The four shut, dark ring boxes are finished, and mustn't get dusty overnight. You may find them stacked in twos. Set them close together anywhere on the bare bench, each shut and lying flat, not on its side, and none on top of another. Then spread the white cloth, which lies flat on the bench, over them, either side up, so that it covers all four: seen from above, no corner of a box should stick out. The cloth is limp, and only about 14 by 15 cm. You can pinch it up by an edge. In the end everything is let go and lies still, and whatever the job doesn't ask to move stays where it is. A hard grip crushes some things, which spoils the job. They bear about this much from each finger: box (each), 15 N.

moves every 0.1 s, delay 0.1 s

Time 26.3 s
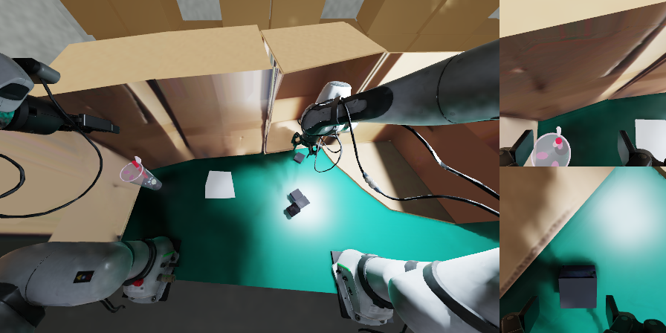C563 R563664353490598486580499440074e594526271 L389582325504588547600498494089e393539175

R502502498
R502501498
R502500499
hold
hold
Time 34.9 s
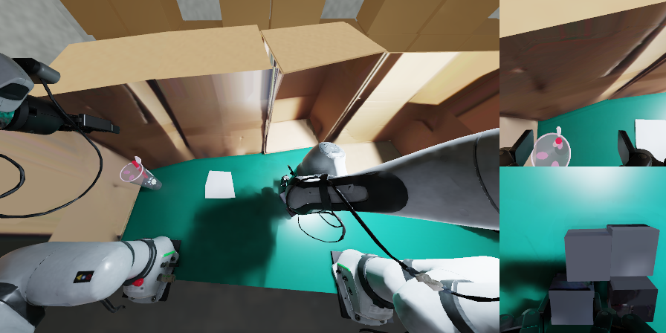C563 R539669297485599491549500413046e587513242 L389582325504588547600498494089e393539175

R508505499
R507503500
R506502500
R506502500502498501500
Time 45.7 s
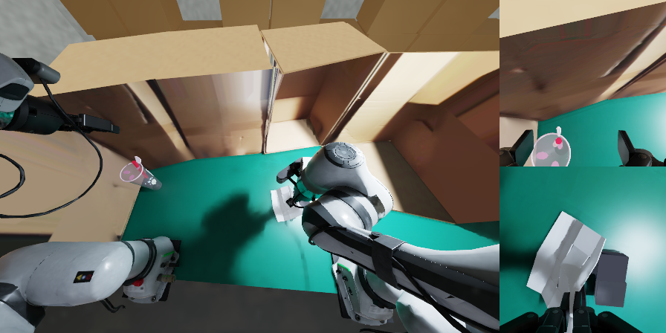C563 R543649288499600501581500558008e598511210 L389582325504588547600498494089e393539175

hold
hold
R498501500
R498501501
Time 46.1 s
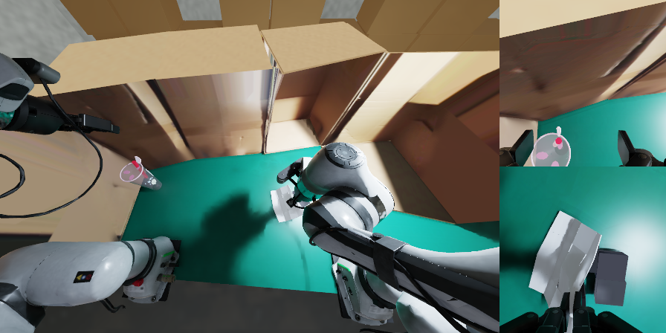C563 R543649288500600501581500558008e599512210 L389582325504588547600498494089e393539175

R498501501
R498501502
R497501502
R504498505
R511495508499501500492
R525495515
R537495520500502499492
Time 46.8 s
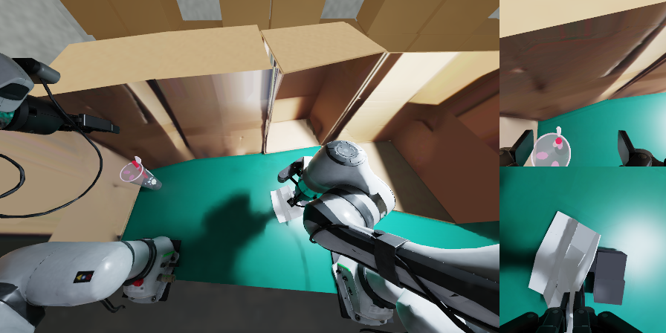C563 R545649288499600499581501558008e599511210 L389582325504588547600498494089e393539175

R544502522
R547510522502501498492
R544520517503500498492
R539529514503500497492
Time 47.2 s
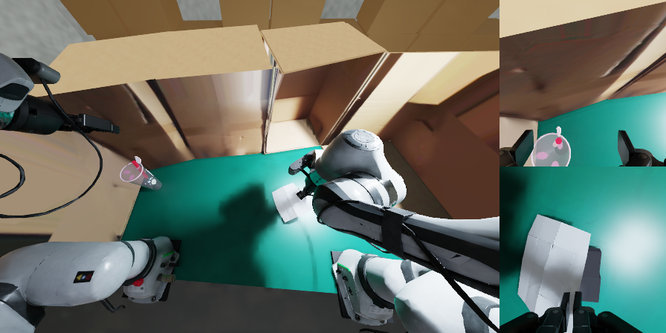C563 R553649293498600497583503556008e599511211 L389582325504588547600498494089e393539175

R531535511503499497492
R525538510502499497492
R518535508502498498492
R514531507
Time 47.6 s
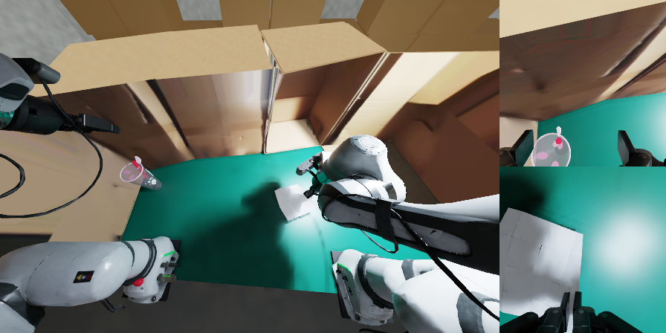C563 R562656296498600499583502555008e598511217 L389582325504588547600498494089e393539175

R511526506
R510523505502499498492
R508516504502499498492
R507510504502499498492
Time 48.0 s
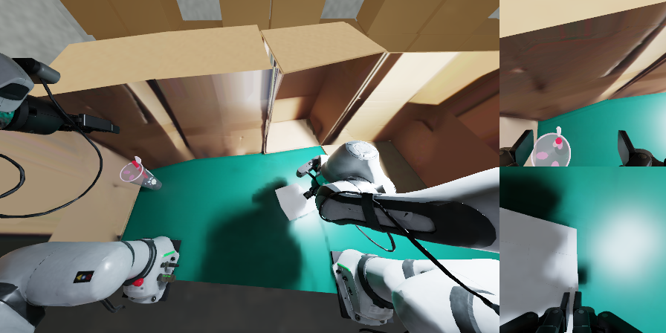C563 R565663297499600498583502556008e595510226 L389582325504588547600498494089e393539175

R505505504503499499492
R504503504503499499492
R504502504503499499492
R504502503503499499492
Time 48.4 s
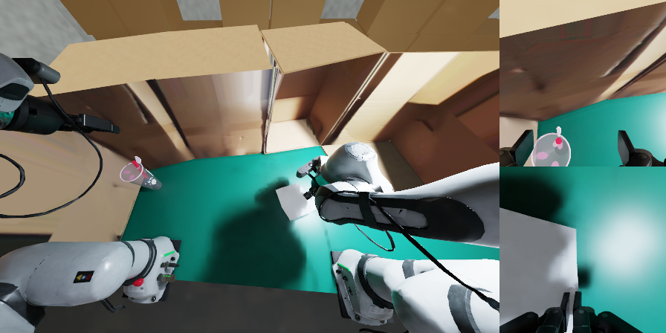C563 R565665298499600498583502556008e595511229 L389582325504588547600498494089e393539175

R504503502
R503503500
R502503498
R501501498
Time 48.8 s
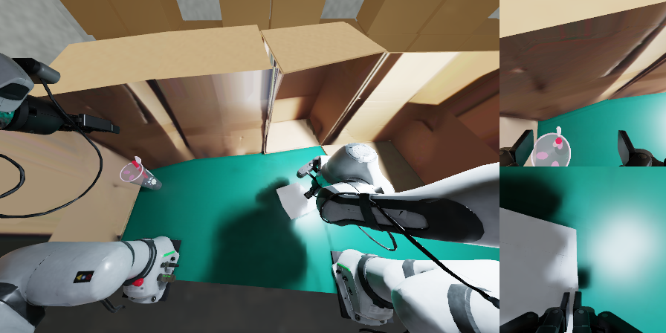C563 R566665299499600500582501557008e595511229 L389582325504588547600498494089e393539175

hold
hold
hold
hold
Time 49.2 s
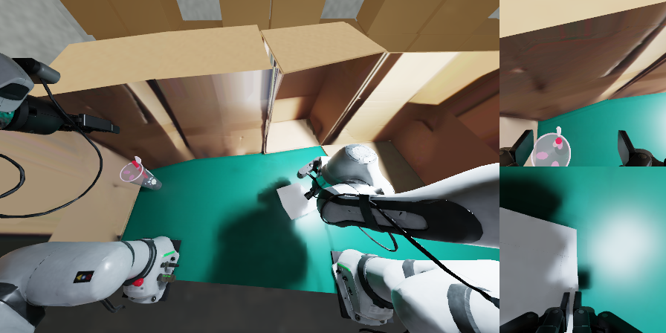C563 R567666298500600500583500556008e595511230 L389582325504588547600498494089e393539175

hold
hold
hold
hold
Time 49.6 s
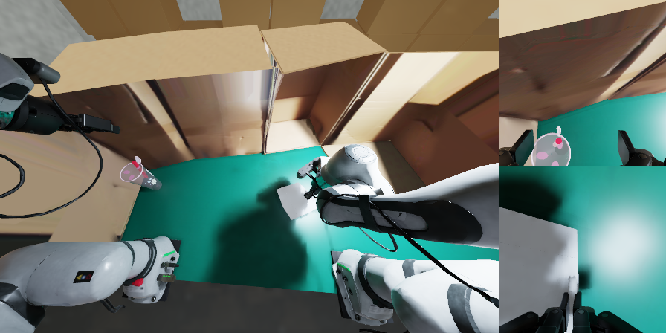C563 R566666298500600500583500556008e595511230 L389582325504588547600498494089e393539175

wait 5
R500499500500500500518
R500499500500500500518
R500499500500500500518
R500499500500500500507
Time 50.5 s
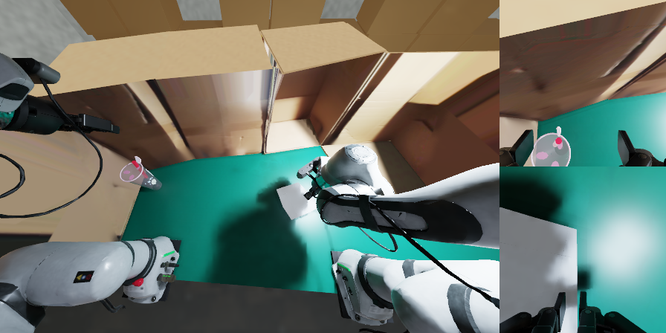C563 R566666298500600500583500556023e595511230 L389582325504588547600498494089e393539175

hold
hold
hold
hold
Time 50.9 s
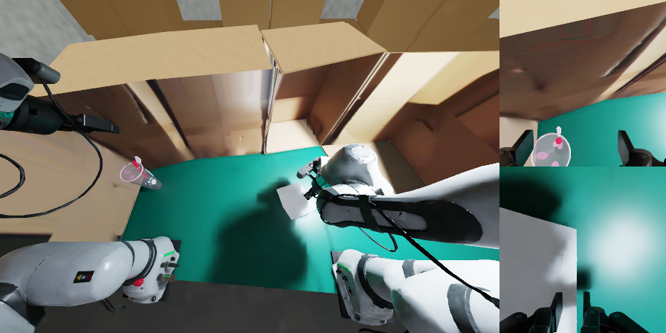C563 R566666298500600500583500556026e595511229 L389582325504588547600498494089e393539175

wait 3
R500487499
R500473499
R494454490
R486437482
R475430468
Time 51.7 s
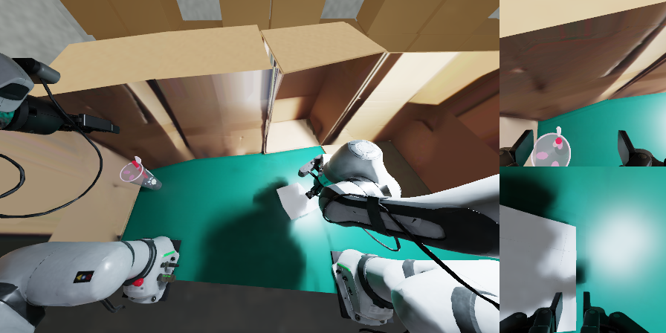C563 R567660297501600499583499556026e597511220 L389582325504588547600498494089e393539175

R466429456
R467440456
R471453461501499503500
R481473474500500503500
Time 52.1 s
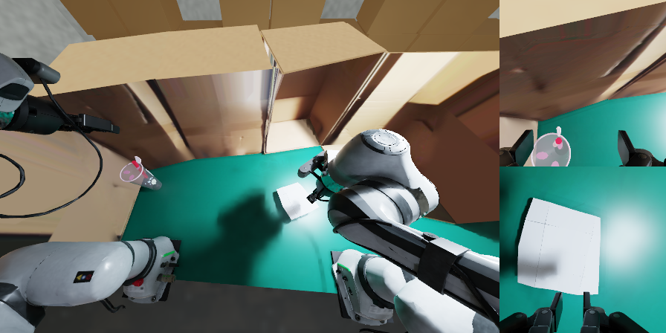C563 R560640288503600500582497556026e605516195 L389582325504588547600498494089e393539175

R488489483499500503500
R491499490498500503500
R491503492497500504500
R490503492496500504500
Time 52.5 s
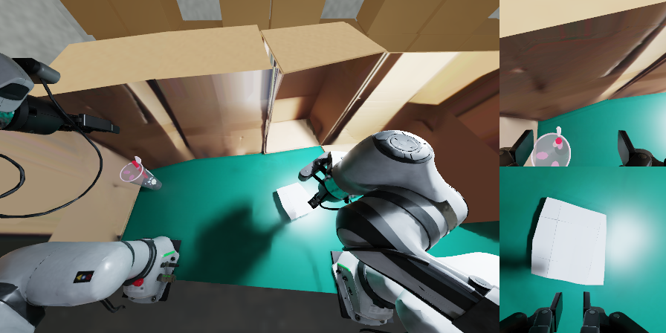C563 R558635285503600503582495557026e609520186 L389582325504588547600498494089e393539175

R490502493497500504500
R491501495497499503500
R493501496498499502500
R496501498
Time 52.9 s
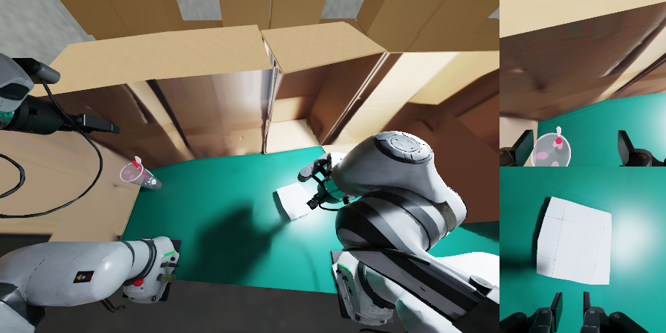C563 R557635283501600502583498556026e610520186 L389582325504588547600498494089e393539175

R498501499
hold
hold
hold
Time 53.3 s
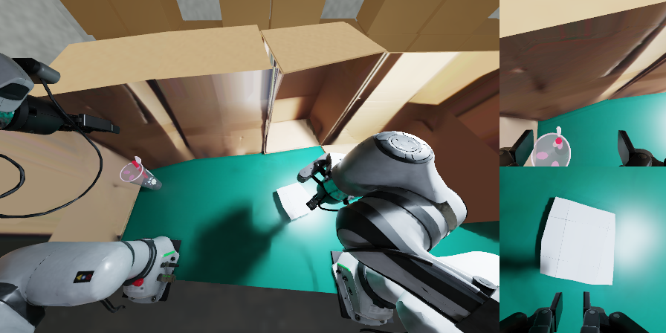C563 R556635283500600501583499556026e610520186 L389582325504588547600498494089e393539175

hold
hold
hold
R499499502
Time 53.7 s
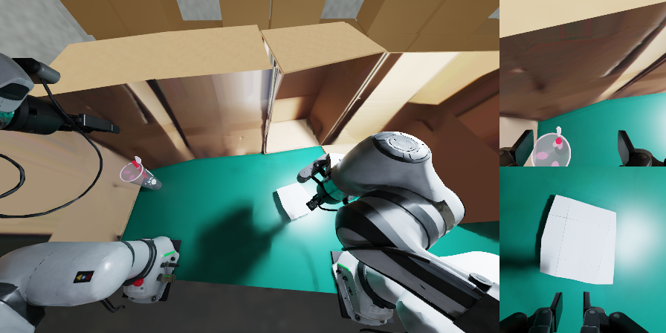C563 R556636282500600500583500556026e610520187 L389582325504588547600498494089e393539175

R499499502
R499499502
R499499502
R499499502
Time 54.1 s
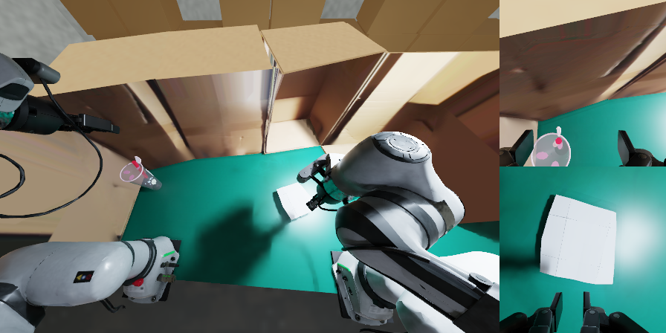C563 R556636282500600500583500556026e610520187 L389582325504588547600498494089e393539175

R499499502
hold
hold
hold
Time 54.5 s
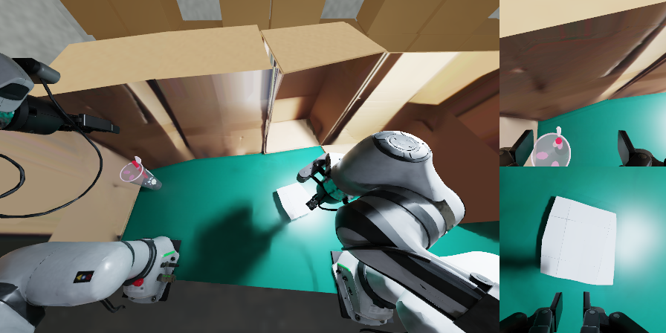C563 R556635283500600500582500557026e610520187 L389582325504588547600498494089e393539175

hold
hold
hold
hold
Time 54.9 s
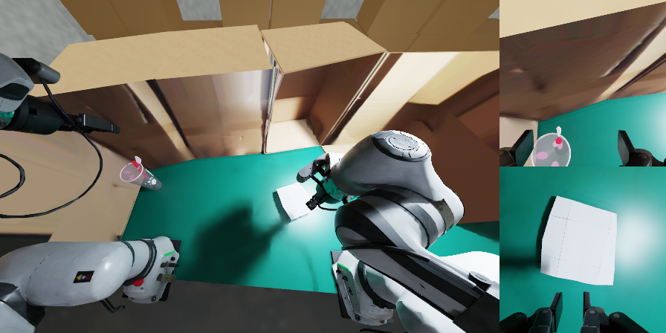C563 R556635283500600500582500557026e610519187 L389582325504588547600498494089e393539175

done
